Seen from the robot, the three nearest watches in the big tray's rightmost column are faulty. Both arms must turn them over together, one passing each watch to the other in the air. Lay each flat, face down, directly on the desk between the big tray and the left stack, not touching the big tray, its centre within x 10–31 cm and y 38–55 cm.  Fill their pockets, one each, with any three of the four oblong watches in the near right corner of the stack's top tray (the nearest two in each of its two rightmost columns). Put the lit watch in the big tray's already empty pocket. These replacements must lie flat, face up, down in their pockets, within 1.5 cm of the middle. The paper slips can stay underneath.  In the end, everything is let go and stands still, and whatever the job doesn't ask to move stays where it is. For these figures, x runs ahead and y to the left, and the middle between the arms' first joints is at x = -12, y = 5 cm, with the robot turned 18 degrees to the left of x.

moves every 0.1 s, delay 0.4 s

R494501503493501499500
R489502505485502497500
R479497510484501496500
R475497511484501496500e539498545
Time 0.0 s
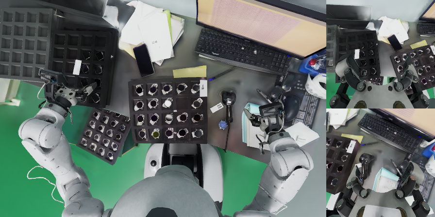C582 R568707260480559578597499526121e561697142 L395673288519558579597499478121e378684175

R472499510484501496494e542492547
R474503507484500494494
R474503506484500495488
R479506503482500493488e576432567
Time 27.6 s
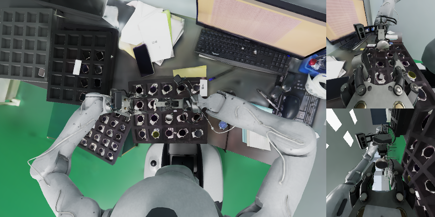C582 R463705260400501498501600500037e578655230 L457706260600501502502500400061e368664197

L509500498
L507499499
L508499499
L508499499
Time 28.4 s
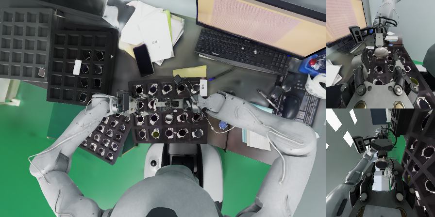C582 R463705260400501498501600500037e578655230 L463706259600500502502500400061e368663200

L501499499500500500488
L501499499500500500488
L501500499500500500488
L501500499500500500488
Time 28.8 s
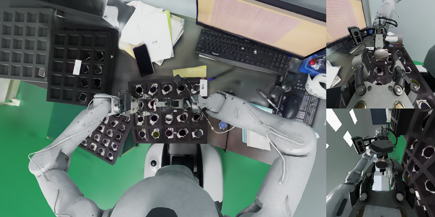C582 R463705260400501498501600500037e578655230 L465705259600500502502500400054e368662201

L501500499500501500494
L501500499500501500494
L501500499500500500494
L501500500500500500504
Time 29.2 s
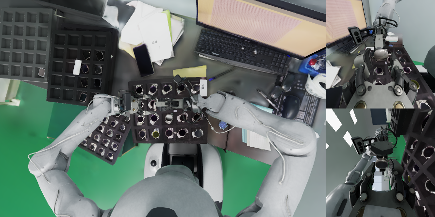C582 R463705260400501499501600500037e578655230 L465705259600500502502500400050e368662201

hold
hold
R500500501500500500514
R500500501500500500506
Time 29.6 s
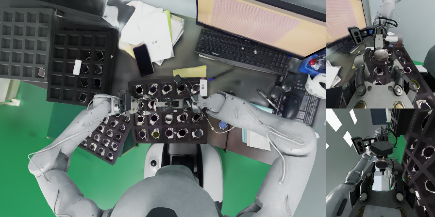C582 R463706260400501499501600500037e578655230 L465705259600500502502500400050e368662201

hold
hold
hold
hold
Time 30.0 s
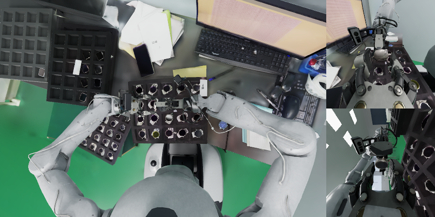C582 R463706260400501498501600500045e578655230 L465705259600500502502500400050e368662201

hold
R504500500 L495500500
R509500500 L490500499
R514501500501500495500 L481503502500500506500
R516502500501500490500 L475505505499500512500
R519501500501500487500e521482493 L470504511500499517500
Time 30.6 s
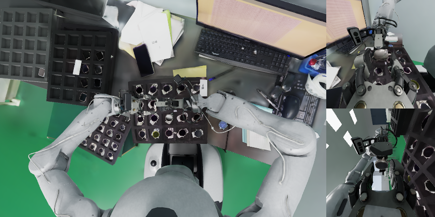C582 R463706260400501498501600500043e579654229 L464705259600500502502500400050e367661201

R521502499502500486500e522481492 L470504514500499518500e489473501
R521501499502501487500 L470505517500500518500e492475505
R520502497502500486500 L471508517500500519500
R519504495501500485500 L471509520500499519500
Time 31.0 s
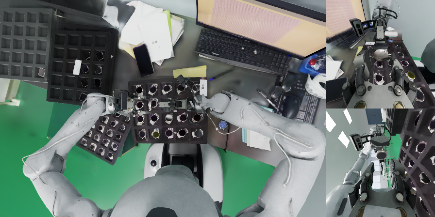C582 R469707259401514497514599500043e583650228 L456708260599515501502499400050e365656200

R519504496502500485500 L471509521500500518500
R519505495502500486500 L473510522500500518500
R519505495502500486500 L474510522500500519500
R518506495501500486500 L475511521500500519500
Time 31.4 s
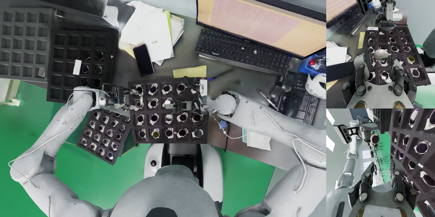C582 R476709257406534498534594500043e589642225 L444712267591541501502499400050e363648202

R517505495501500486500e509490493 L474511522500500519500
R517506494502500485500e508492493 L475513521500500519500
R516505494502500486500 L475513522500500519500
R516506494502499486500 L476514521499500519500
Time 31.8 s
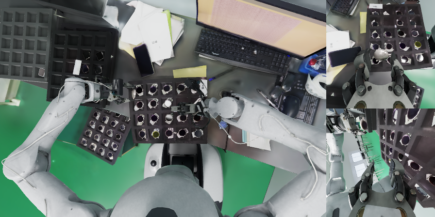C582 R484713254417555498555583501043e593635223 L432718276575566501502500400050e365640209

R517508494502499486500 L476515522499500519500
R516509494502500486500 L477516521500500519500
R515509493501500485500 L477517521500500519500
R514509493501499485500 L479518520500500518500
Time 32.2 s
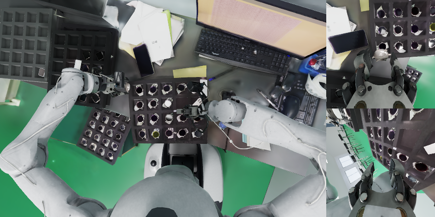C582 R490716251429570498570571502043e595632221 L424724284558582501502500400050e369635216

R513509493502499486500 L480519520499500518500e529496525
R514511493501499486500e493498506 L482523518499500519500e533499526
R514512492501499485500e491500507 L480525517500501520500
R511513493501499486500 L487526512499500518500
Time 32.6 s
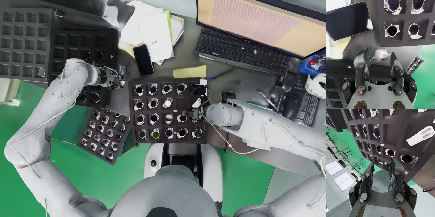C582 R496720248445584498584555502043e593628223 L414731292534594501501501400050e378632225

R510513491501499486500 L491528506499500516500
R510515493501499485500 L498524503500500509500
R509516492501499485500 L499520500
R508517494501499486500 L499514500e511506504
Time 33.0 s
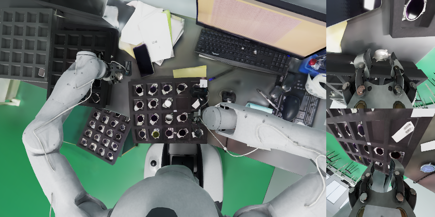C582 R503726246467594499594533502043e588627226 L407742299505600501501501400050e390635233

R506518495500499486500e465494517 L499510499e510502504
R503516497501499487500e461491517 L498504500
R503513501502498487500 L498501502
R501507501501498493500 L500499503500500500514
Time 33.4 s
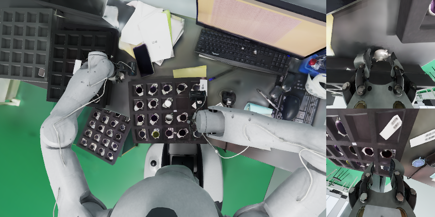C582 R506732243487599499599513502043e579626232 L407750299501600501501501400050e396639235

R499503500 L500500502500500500511
L499501500500500500507
hold
hold
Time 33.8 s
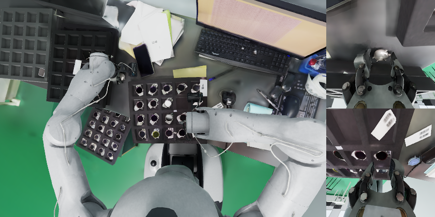C582 R507737242500600499600500504043e571625236 L407750299500600501501501400056e398640236

hold
L499493500
L499485500
Re486483502 L500477502
Re481478502 L501476502e496477501
R503498504 L501478502e499478501
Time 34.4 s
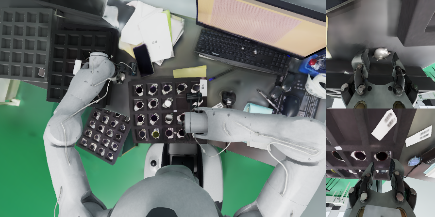C582 R507737242500600499600500504043e569625237 L406750299500600501501501400060e397638236

L499482502
Re484483500 L501490501
Re479479501 L500492501
R502499503 L500491500
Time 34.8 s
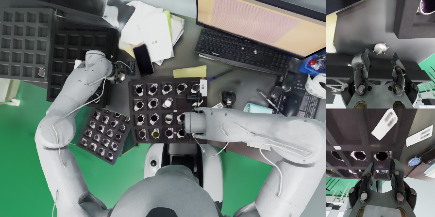C582 R507737243501600500600499505043e565620238 L406741299500600501501501400060e395632235

L500490501
L500492501e504489502
Re483485499 L500493500e506488502
Re482484499 L499492501
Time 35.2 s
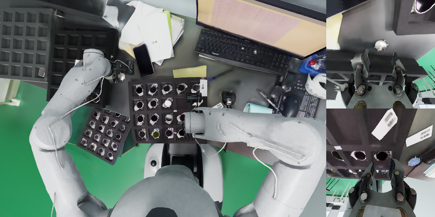C582 R507737242500600499600500505043e562617238 L406738299500600501501501400060e395629235

R502500502 L501492501
L502494501
L501496501
L500498501
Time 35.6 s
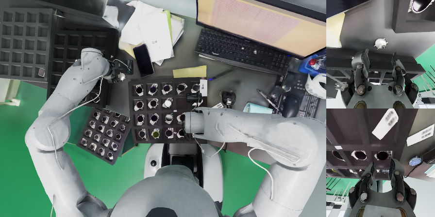C582 R507737242500600499600500504043e560615238 L406736299500600501501501400060e396626236

hold
hold
hold
hold
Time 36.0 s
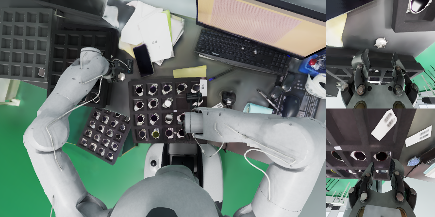C582 R507737242500600499600500504043e558613238 L406735299500600501501501400060e396624236

hold
R500508501
R500516501
R501517499
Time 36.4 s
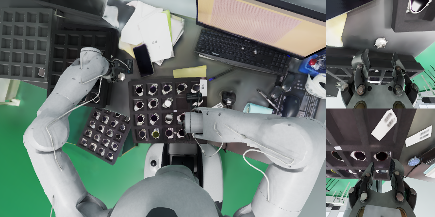C582 R507737243500600499600500504043e557614238 L406734299500600501501501400060e396624236

R500513498
R500508499
R500506499e492501501
R500505499e492500501
R500504500
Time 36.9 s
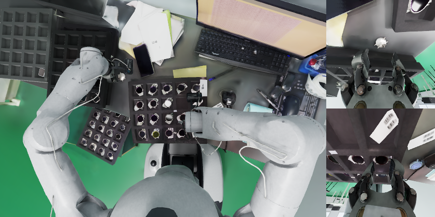C582 R507742243500600499600500504043e556616239 L406734299500600501501501400060e396624236

R500503500
R500503499
R500503499
R500504499
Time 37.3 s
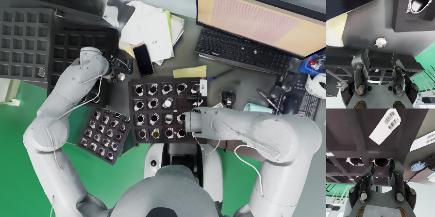C582 R507744243500600499600500504041e554617239 L406734299500600501501501400060e396624236

R500504499
R500503499
R501501499500500500494
R501501498500500500494
R501501498499500499491
R501501498499500499492
R500501499500500500494
R500500500500500500494
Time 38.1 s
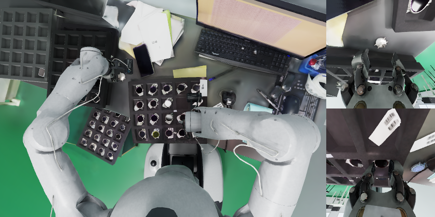C582 R507744243500600500600500504037e554618240 L406734299500600501501501400060e396624236

R500500500500500500504
hold
hold
R500496500 L502494497500500494500
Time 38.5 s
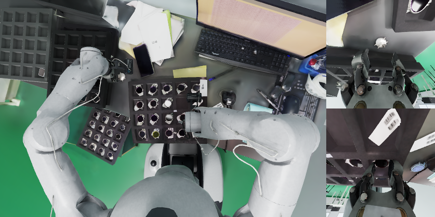C582 R507744243501600500600499504037e554617239 L406734299500600501501501400060e395624235

R500491499 L505487495501500488500
R500481499 L507483490501500484500
R499473500 L514482485501500482500
R497475502500500506500 L517483482501500482500
R496480503500500512500 L518484482501500481500e480490484
R495481503499501516500 L519486482501500481500e483492486
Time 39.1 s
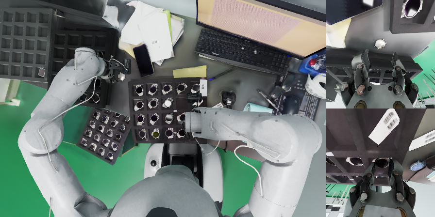C582 R508740242501600499600499504037e556614238 L410729296518598501501501400060e389622232

R491478504499501518500 L516488480500500483500
R487479506499501519500 L517490479500500482500
R484481507499502519500 L519489481501499481500
R483484508499502518500 L520491480501499481500
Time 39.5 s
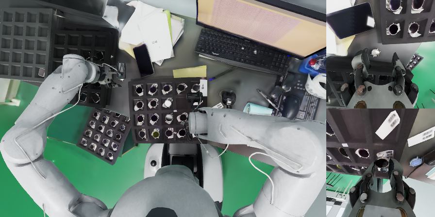C582 R505731243483599499598517505037e565609234 L418723289544590501501501400060e380619225

R481485508499501518500 L520491479501500481500e489504489
R480487509498501519500e525520494 L520492479500500481500e492505492
R479489508498501519500e523524495 L518493478500500483500
R479490509498501519500 L519494479500500482500
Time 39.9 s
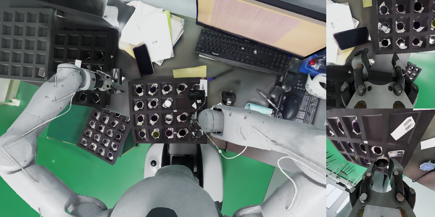C582 R499724245460592499592540504037e575610231 L425718283564577502502501400060e374620221

R478490508498501519500 L521493478500500481500
R478491509499501519500 L522494479500500482500
R478492508499501518500 L522494479500500482500
R479492508498501518500 L523494480500500481500
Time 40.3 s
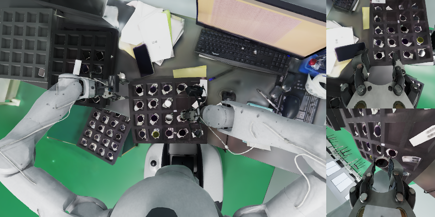C582 R490719248437577498577563503037e583617228 L433713275582557502502501400060e370623217

R478492507498500519500e503531501 L522495480500500481500
R479493508498501519500e501533501 L524496481500501481500
R478493508498501519500 L526496482500501482500
R478493507498501518500 L522499487500501484500
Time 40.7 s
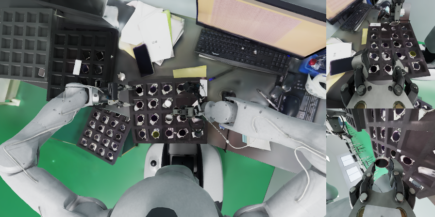C582 R480714253416555498555584503037e585627229 L443708267596529503502501400060e369630216

R479493506498500517500 L517500492500500486500
R486496503499500510500 L510502496500500492500
R489497503499500508500 L504503498
R488494503500500510500e494520500 Le496506494
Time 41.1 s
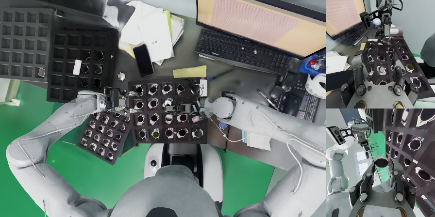C582 R473710256406533499533594502037e584637230 L451705261600507501501500400060e370637217

R489496504499500509500e494521499 Le495506493
R491497502499500508500
R493497502500500505500
R494498501499500504500
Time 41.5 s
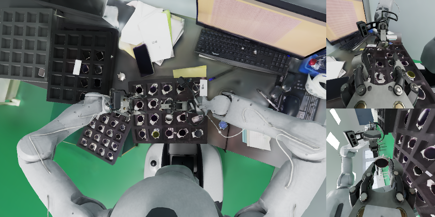C582 R467708258401517498517599501037e581645231 L454706260600500501501500400060e372642218

R494496501499500505500
R495497501500500506500
R495497501500500506500
R494498502499500506500 Le496504494
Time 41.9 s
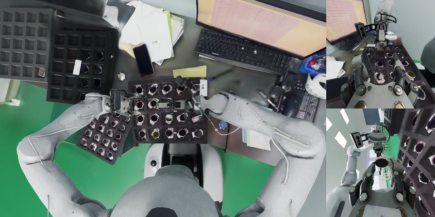C582 R465707259400509498509600501037e579650231 L454706260600500501501500400060e372642217

R495498501499500504500e500514496 Le496504494
R498500500e503510495
hold
hold
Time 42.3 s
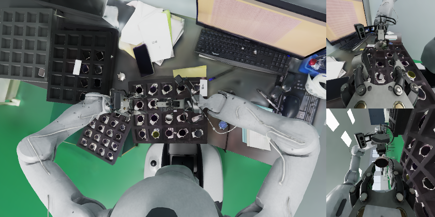C582 R463706260400501498501600500037e577653231 L454706260600500501501500400060e371643216

hold
hold
hold
hold
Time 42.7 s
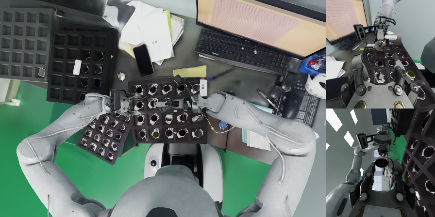C582 R463706260400500499500600500037e577656230 L454706260600500502502500400060e371644216

hold
hold
L509499500
L516499501
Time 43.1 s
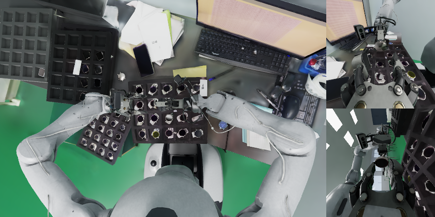C582 R463706260400500499500600500037e577656230 L454706260600500501501500400060e371644216

L518497500
L514497500
L512498500
L511498501
L510498500
L508498500
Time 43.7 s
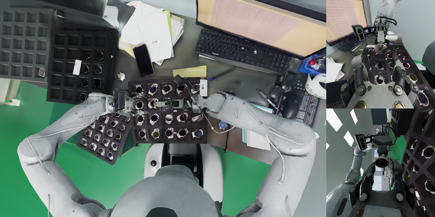C582 R463706260400500499500600500037e577656230 L459706260600500502502500400060e372644217

L508498500
L508499500
L507499500e500504498
L506499499e499504498
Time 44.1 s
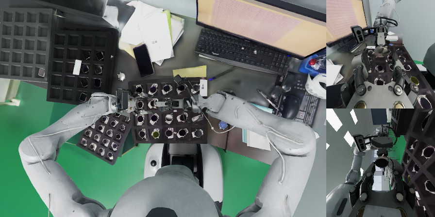C582 R463706260400500499500600500037e577656230 L462706260600500502502500400060e372645217

L503498499500500499494
L502499499500500500494
L501499500500500500488
L501499500500500500488
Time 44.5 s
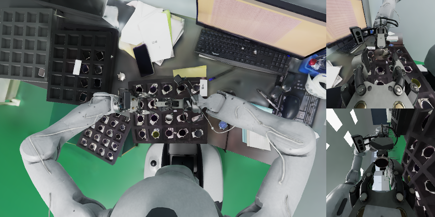C582 R463706260400500499500600500037e577656230 L464706260600500501501500400060e373645217

L501498500500500499488
L501498500500500499488
L501498500500500500494
L501499500500500500494
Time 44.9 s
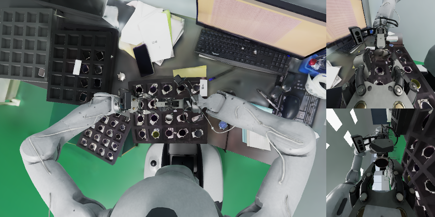C582 R463706259400500498500600500037e577656230 L464706260600500501501500400051e372645217

L501499500500500499494
L501499500500500499504
hold
hold
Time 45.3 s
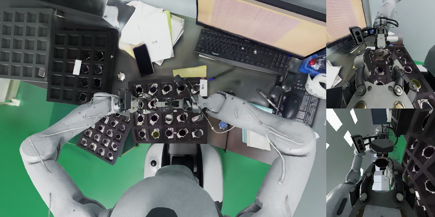C582 R463706260400500498500600500037e577656230 L464706260600501502502500400050e372645217

hold
R500501500500500499514
R500501500500500499506
hold
L499501500
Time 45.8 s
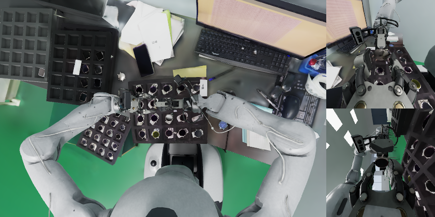C582 R463705260400500499500600500038e577656230 L464706260600500502502500400050e372645217

hold
hold
hold
R504500499 L494501500
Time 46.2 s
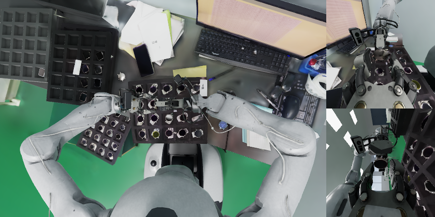C582 R463706260400501499501600500043e578655230 L465705260600499501501500400050e372645217

R509500500 L490501500
R514501500501500495500 L482503501500500507500
R517501499501500491500 L477505501499500513500
R520500496501500488500e524482491 L472503505500500517500
R521502494501501486500e525481489 L471505506500500518500
R521501492502501486500 L470505508500500518500
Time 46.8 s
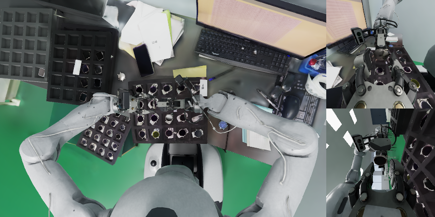C582 R466707259400506498506600500043e581653228 L460707260600506502502499400050e370642215

R520502491502500486500 L471507508500500519500
R519503490501500486500 L472508509500500519500
R519503489501500486500 L473508510500500518500
R518504488502500486500 L473510510500500518500
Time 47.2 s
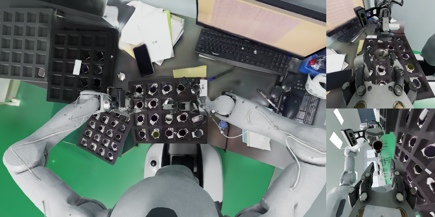C582 R474709255404526498526596501043e589645225 L449710263595531501502499400050e366635211

R517504488502500486500e514488489 L473510510500500518500
R517504487501500486500e513490489 L473511510499500518500
R516503488501500487500 L474512511499500519500
R516505487502500486500 L474513512500500519500
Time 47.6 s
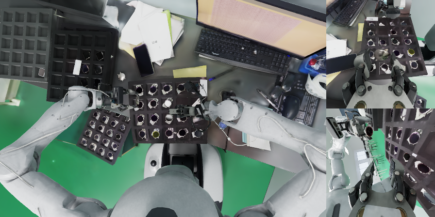C582 R481711251410544498544590501043e594639222 L439715266585553501502500400050e364629210

R515506487502500486500 L475513512500500519500
R515506486501499486500 L475515511499500519500
R515507486501499486500 L476515511499501518500
R514507486502500486500 L476517511499501518500
